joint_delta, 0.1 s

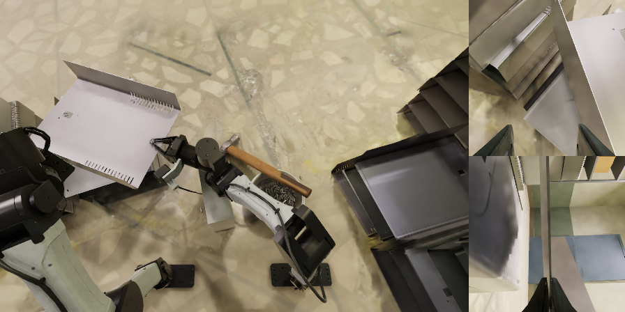R joints 44 107 76 33 -26 -89, 358 211 306, 35 94 4, -2 -3 100, 3. L joints 24 79 116 -82 -27 -22, 236 415 415, 40 67 -63, 85 -53 -2, 45. Camera 67 -17 881, 40 1 -92, -1 -100 -1

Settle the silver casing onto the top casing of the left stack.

R500497495567500497497 L409568546487365368499
